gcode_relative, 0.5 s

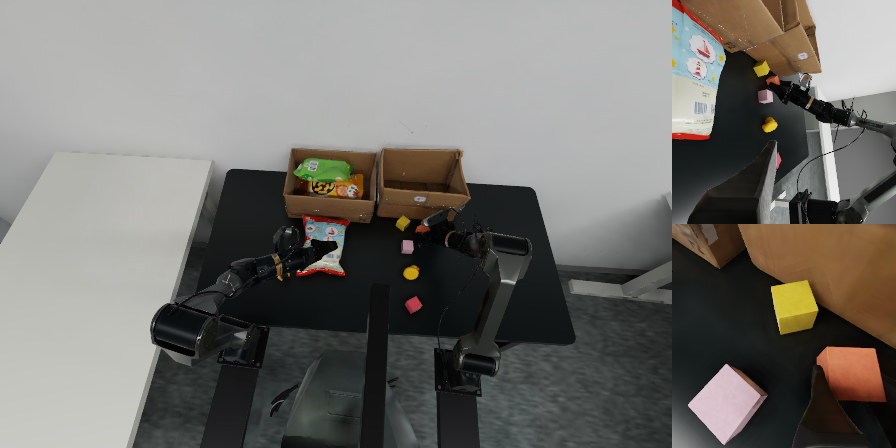R 452 -226 23, 54 44 -72, 62 -79 -1, 33. L 231 99 240, 51 -81 -31, -9 -40 91, 99. Camera -187 44 1110, 50 3 -86, 11 -99 2

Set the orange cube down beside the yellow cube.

T1 G91 G1 X0.1 Y0.0 Z-3.0 A-0.1 B-0.1 C-0.1 S60.2
T2 G91 G1 X0.0 Y0.0 Z0.0 A0.0 B0.0 C0.0 S99.9
